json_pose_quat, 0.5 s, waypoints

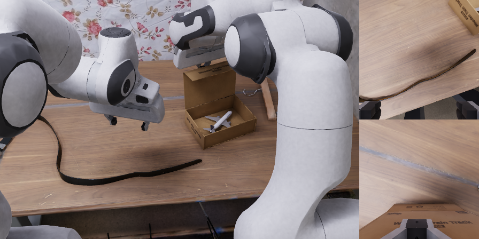R 686 -179 195, 2 -1 -100, 31 -95 2, 0. L 431 66 208, 0 -1 -100, -34 -94 1, 78. Camera -263 -1 875, 72 -8 -69, -10 -99 0
{"right": {"position": [0.686, -0.179, 0.195], "rotation": [0.008, 0.987, 0.159, 0.011], "gripper": 0.000}, "left": {"position": [0.431, 0.066, 0.208], "rotation": [0.003, 0.985, -0.171, 0.000], "gripper": 0.078}}

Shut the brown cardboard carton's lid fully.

{"right": {"position": [0.589, -0.204, 0.169], "rotation": [-0.003, 0.986, 0.167, 0.000]}}
